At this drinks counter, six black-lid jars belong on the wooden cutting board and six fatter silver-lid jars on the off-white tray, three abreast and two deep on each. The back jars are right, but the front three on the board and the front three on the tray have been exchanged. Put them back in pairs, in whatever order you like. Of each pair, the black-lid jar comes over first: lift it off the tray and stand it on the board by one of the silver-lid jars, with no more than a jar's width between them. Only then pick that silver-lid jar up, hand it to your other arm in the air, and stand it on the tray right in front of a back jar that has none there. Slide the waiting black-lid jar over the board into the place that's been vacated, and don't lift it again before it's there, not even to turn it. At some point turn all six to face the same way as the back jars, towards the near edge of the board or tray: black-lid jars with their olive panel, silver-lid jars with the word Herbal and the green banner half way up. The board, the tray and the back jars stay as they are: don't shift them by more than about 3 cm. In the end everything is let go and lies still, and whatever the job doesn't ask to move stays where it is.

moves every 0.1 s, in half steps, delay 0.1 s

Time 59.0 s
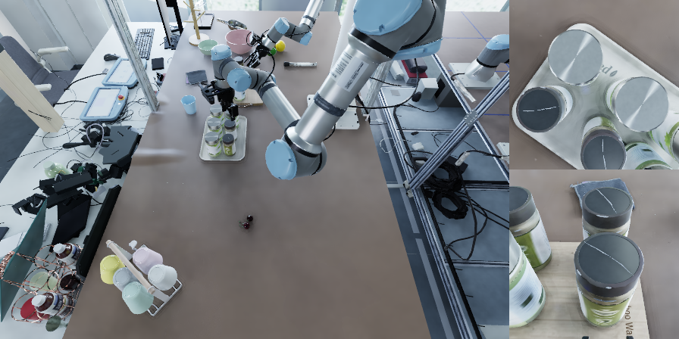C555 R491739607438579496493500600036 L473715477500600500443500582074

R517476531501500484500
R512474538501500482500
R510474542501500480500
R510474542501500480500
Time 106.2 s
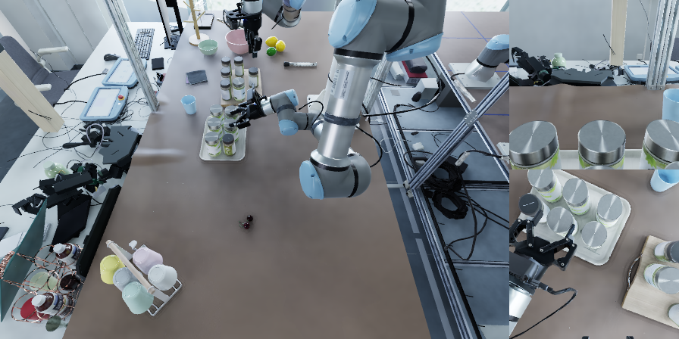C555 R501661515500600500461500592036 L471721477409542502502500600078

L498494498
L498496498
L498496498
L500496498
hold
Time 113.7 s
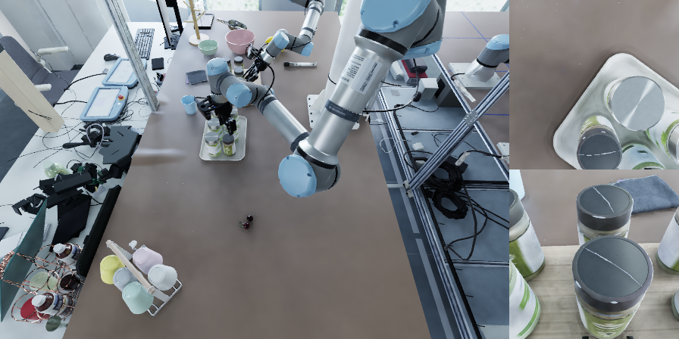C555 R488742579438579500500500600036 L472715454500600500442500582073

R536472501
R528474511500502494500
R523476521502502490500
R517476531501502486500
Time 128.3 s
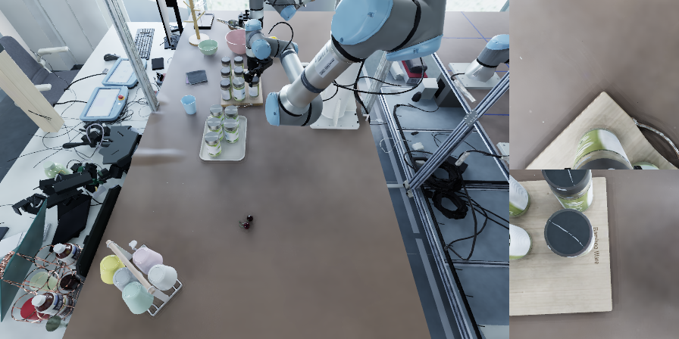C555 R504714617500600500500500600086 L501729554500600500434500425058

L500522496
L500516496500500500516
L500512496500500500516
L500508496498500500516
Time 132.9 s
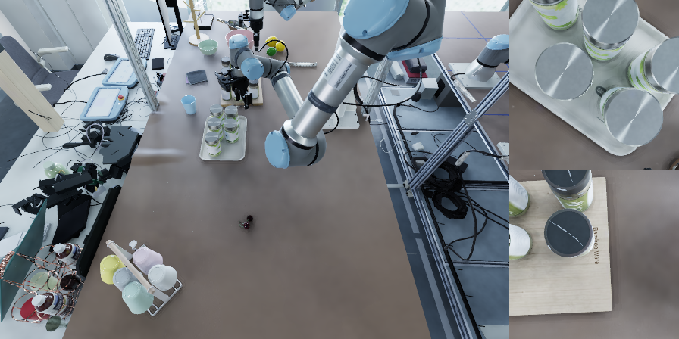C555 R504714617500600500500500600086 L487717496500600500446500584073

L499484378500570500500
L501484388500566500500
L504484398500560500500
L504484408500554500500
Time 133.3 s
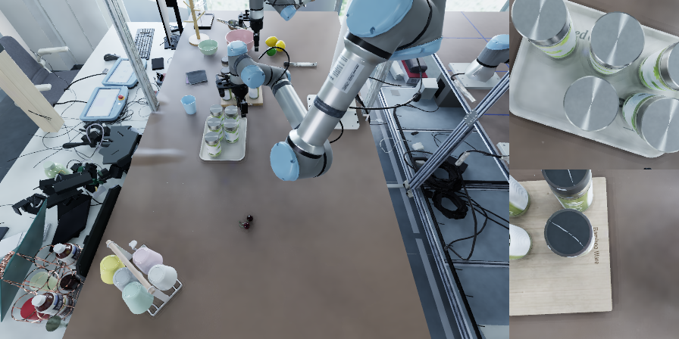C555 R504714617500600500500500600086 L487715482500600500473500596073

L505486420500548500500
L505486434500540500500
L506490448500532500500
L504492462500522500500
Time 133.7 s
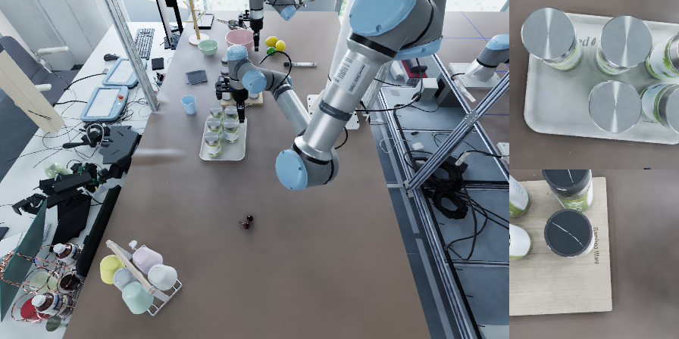C555 R504714617500600500500500600086 L488713472500600500494500600073

L503496474500514500500
L501498484500508500500
L500500490
L500502494
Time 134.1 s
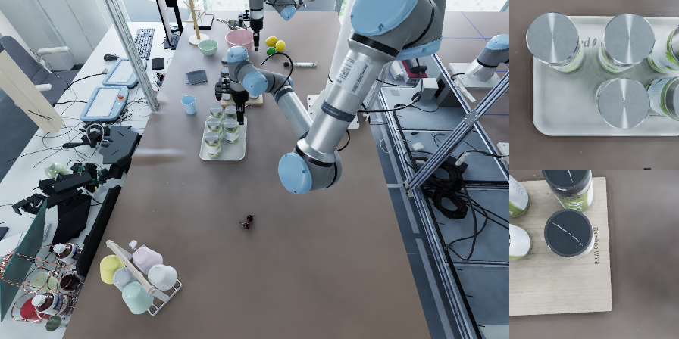C555 R504714617500600500500500600086 L488712468500600500501500600073

L500502496
hold
hold
hold
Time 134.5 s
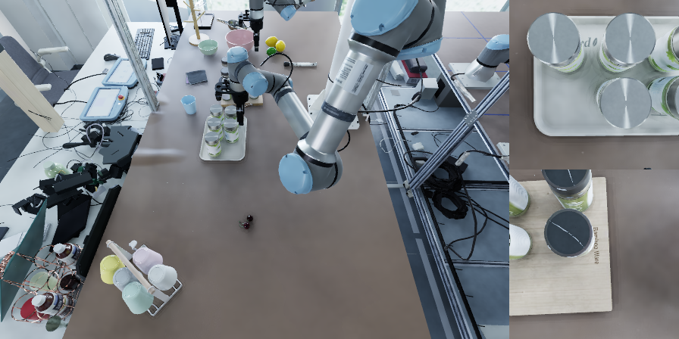C555 R504714617500600500500500600086 L488712468500600500502500600073

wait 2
R494502492500504500500
R481508467500512500500
R457516430500524500500
R435524385500538500500
R417526337500550498500
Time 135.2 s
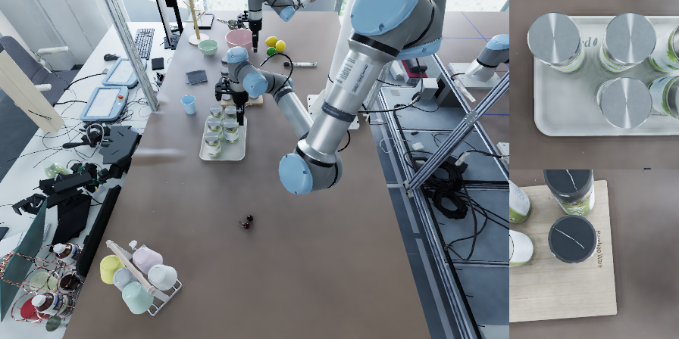C555 R501715613500600500505500600086 L488712468500600500502500600073

R406522296500562498500
R402512264500570498500
R426504311500556500500
R432492301500556500500
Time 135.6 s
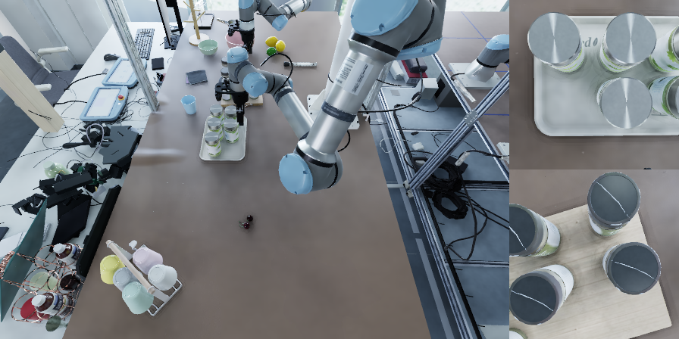C555 R490718591500600500528500596086 L488712468500600500502500600073

R442482298500556500500
R448474294500556500500
R456470308500550500500
R470472345500540500500
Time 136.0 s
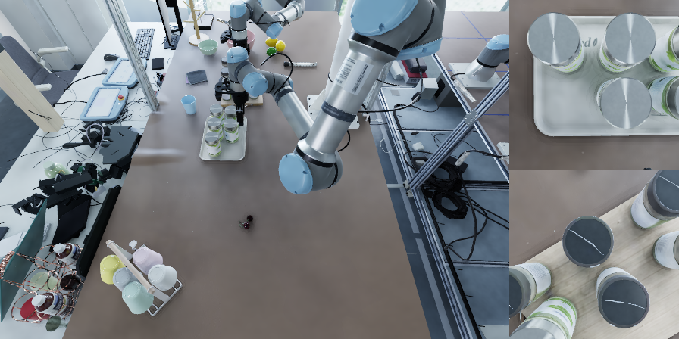C555 R483716568500600500550500587086 L488712468500600500502500600073

R482480395500526500500
R491486436500516500500
R497494466500508500500
R499498482
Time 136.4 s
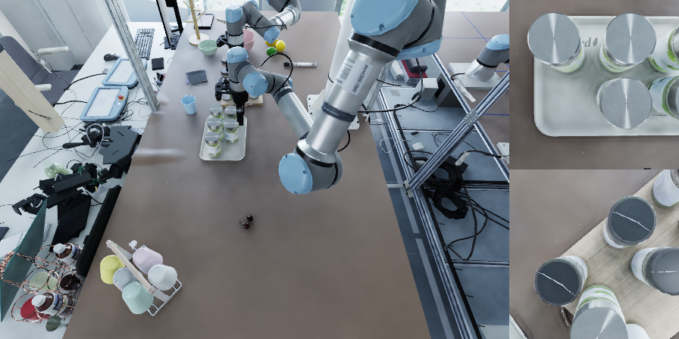C555 R479713553500600500561500579086 L488712468500600500502500600073

R502500492
R502500496
hold
hold
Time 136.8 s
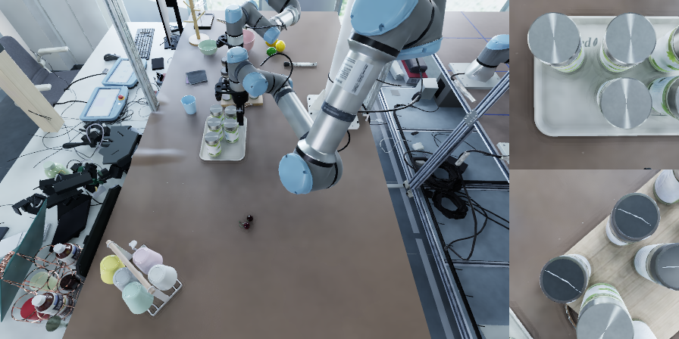C555 R479713552500600500562500578086 L488712468500600500502500600073

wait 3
R500510500 L500500500498500512500
R500520500 L498500500499500526500
R500528500 L498500500500500538500
R500536502 L496498500502500546500
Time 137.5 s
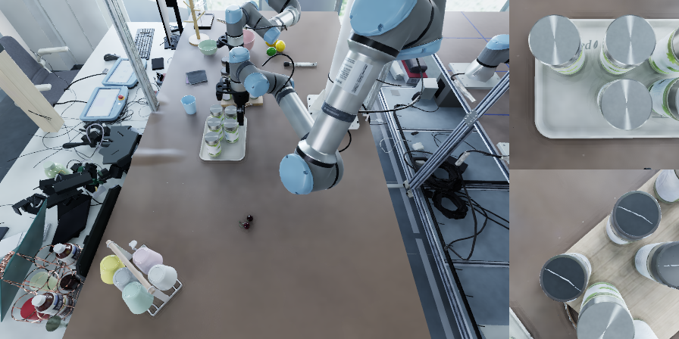C555 R480714551500600500562500579086 L488713468496600500502500600073

R500540502 L496496502502500550505
R500542502 L496496502502500552505
R500542502 L496494502502500554506
R500542502 L496494502502500554506
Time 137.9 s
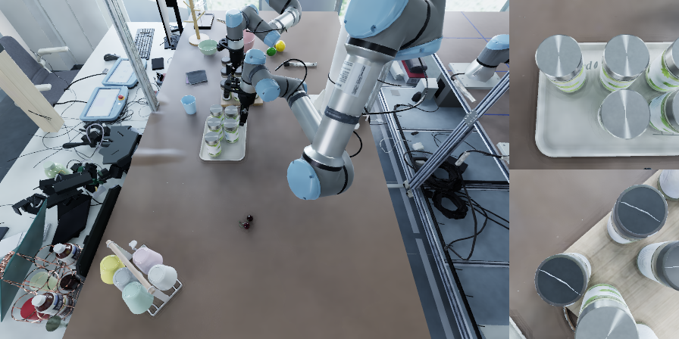C555 R480718551500600500562500579086 L487713468476597500502501600075

R500542502 L496494502502500554500
R500542502 L496494502502500554500
R500542502 L496494500502500554500
R498542502 L496492500502500554500
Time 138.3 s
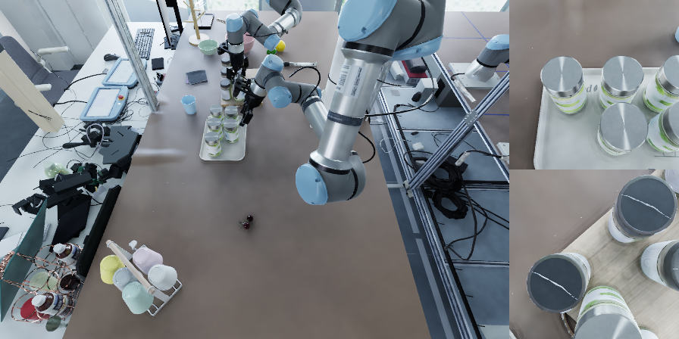C555 R480723551500600500562500579086 L487713468455589500502501600079

R498538502 L498492500502500554500
R498532502 L498492500502500554500
R500526502 L498492500502500554506
R500520502 L498492500502500554506
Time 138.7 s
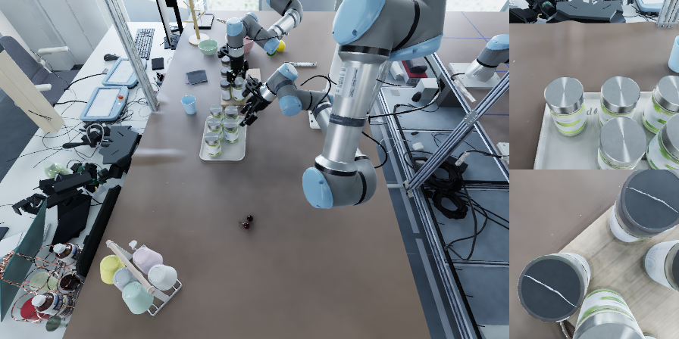C555 R480727551500600500562500579086 L486712468436577501502501600079

R500510502502500500460 L498494500502500554507
R500504504502500500460 L498494500502500554507
R500500504500500500460 L498494500502500554500
R500496502 L498496498502500554500
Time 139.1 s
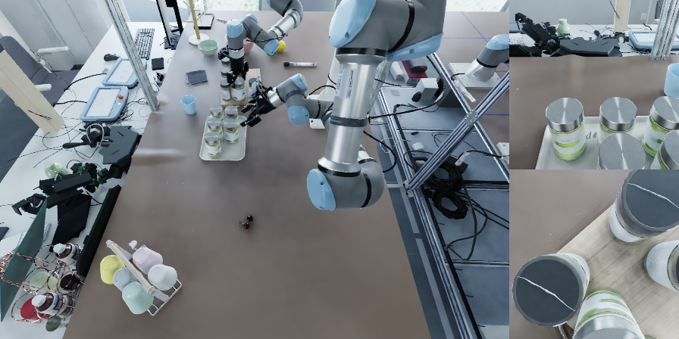C555 R480729551500600500562500579079 L486711468420560501502500600085

R500494500500500500460 L500496498502500542500
R500494500500500500460 L500498498501500528500
R500482500500500500460 L502498498501500516500
R498470500500500500460 L502500498500500508500
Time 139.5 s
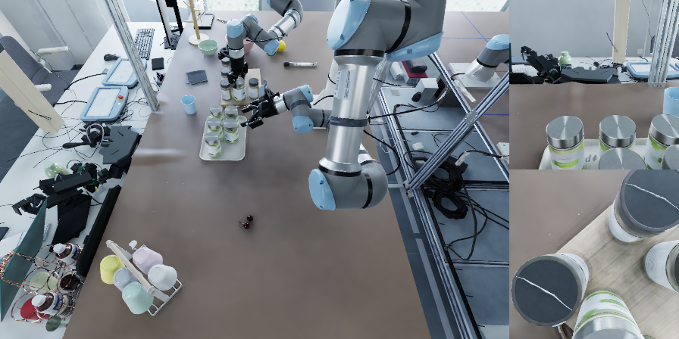C555 R480729552500600500562500579066 L486711468411545502502500600086

R498460500
R496458500
R496454500500506500490
R496452500500510500490
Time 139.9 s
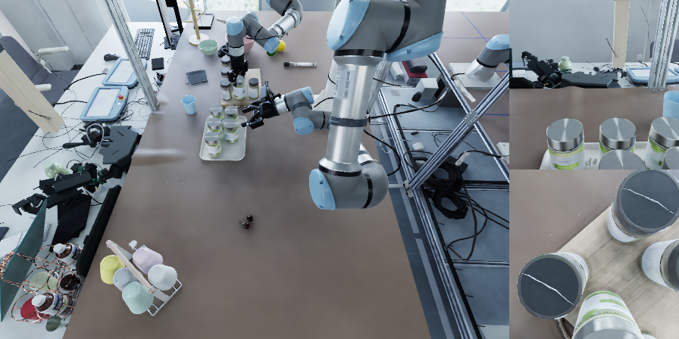C555 R480725552500600501562499579066 L486711468409542502502500600086

R496448500498514500490
R496446500498518500490
R496446500498518500490
R496446500500520500490
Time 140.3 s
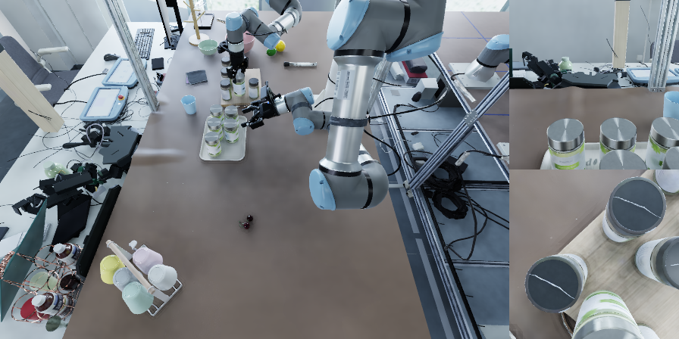C555 R480721552500600501565499576066 L486711468409542502502500600086

R496444500500520500490
R498456500500514500490
R498456500500514502490
R498456500498516502490
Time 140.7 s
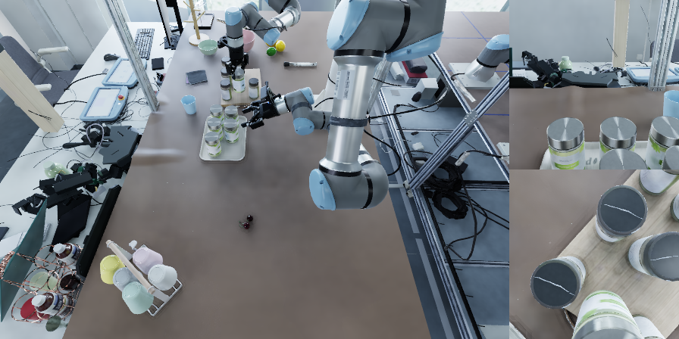C555 R480714552501600501571499570066 L486711468410543502502500600086

R496452500498516502490
R496448500498518502490
R496446500500520500490
R496446500500520500490
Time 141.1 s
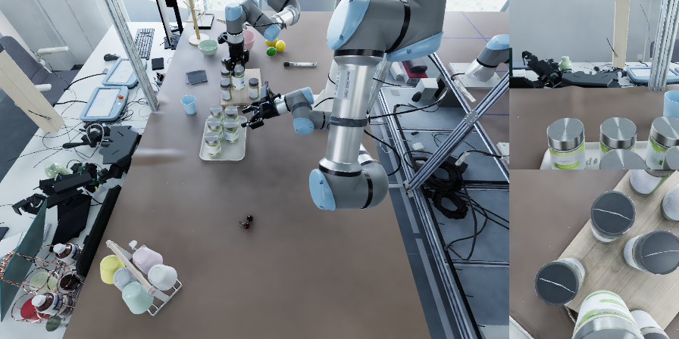C555 R480709552500600500576500565066 L486711468410543502502500600086

R496448500500518500490
R496456500500516500490
R498460496500514500490
R498464494498512500490
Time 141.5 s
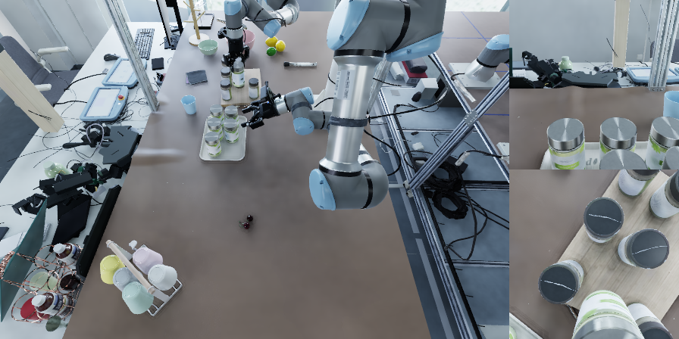C555 R480704552501600501580499560066 L486711468409542502502500600086

R498468490498512502490
R496470488498512502490
R496472488500512502490
R496474488500510500490
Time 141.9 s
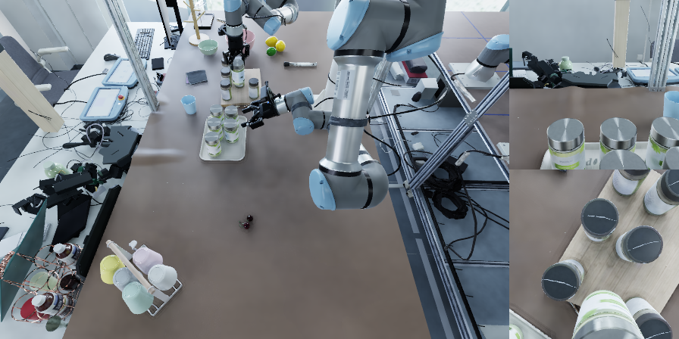C555 R480701551501600500583499556066 L486711468409542502502500600086

R496476490500510500490
R496478492500508500490
R496480492500508500490
R496482494500506500490
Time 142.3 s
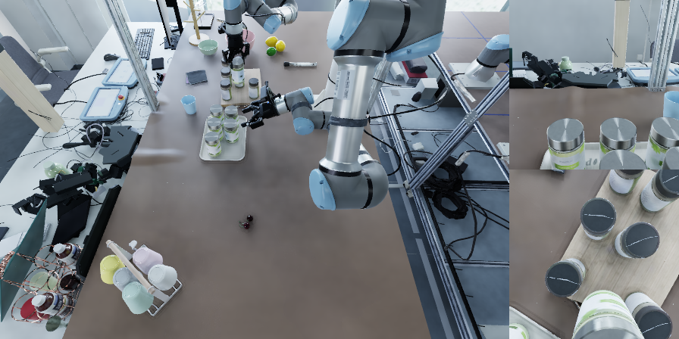C555 R480698549501600500585499552066 L486711468409542502502500600086

R496484494500506500490
R496484496500506500490
R496486496
R496488496500506502490
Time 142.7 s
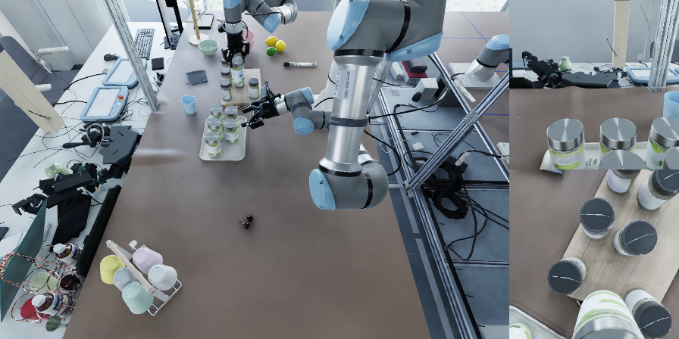C555 R480696548501600500586499550066 L486711468409542502502500600086

R496488496
R496488496
R496488496498504500490
R496488496
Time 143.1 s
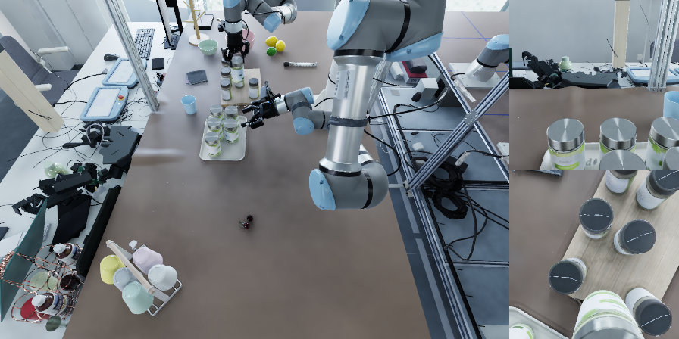C555 R480695548500600501587499549066 L486711468409542502502500600086

R498488496498504500490
R496488496
R496488496
R496488496500504502490
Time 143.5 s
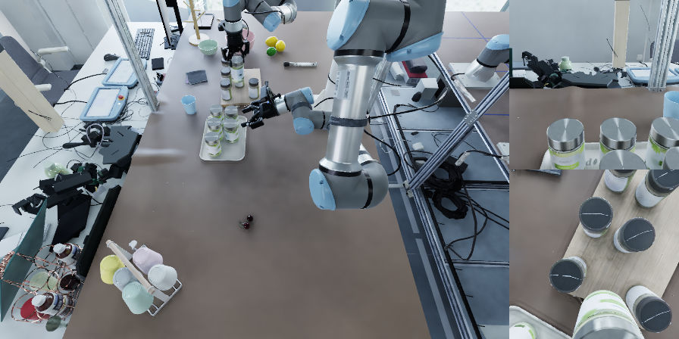C555 R480694547501600500588499547066 L486711468409542502502500600086

R496488498
R496490498
R496492498
R498492498
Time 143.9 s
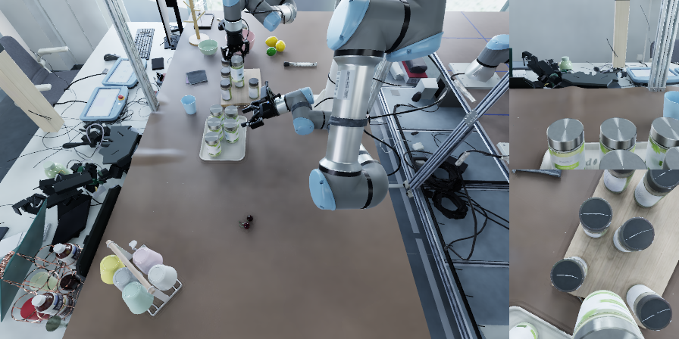C555 R479694547500600500589500546066 L486711468409542502502500600086

R498494500
R498494500
R498496500
R498496500
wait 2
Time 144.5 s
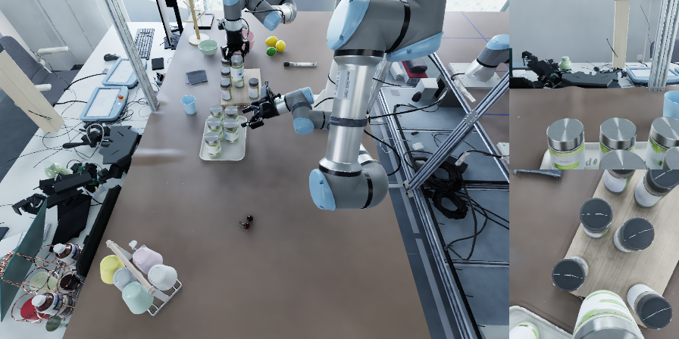C555 R479693547500600500589500546066 L486711468409542502502500600086

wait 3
R500502498500502498490
R496504488500508498490
R489508472500516498490
R482514455500524500490
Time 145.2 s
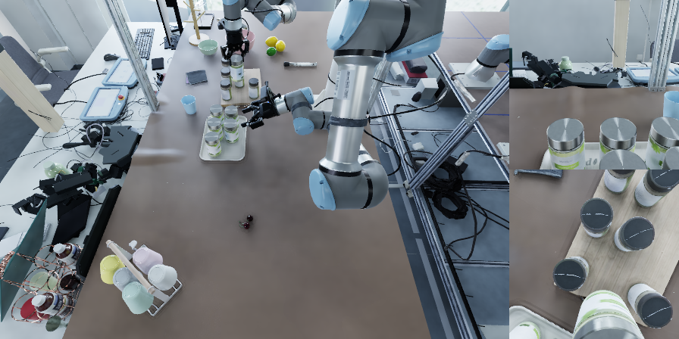C555 R479693546500600500589500545066 L486711468409542502502500600086

R477518433500534500490
R472522413500542500490
R472526395500552500490
R469528379500560500490
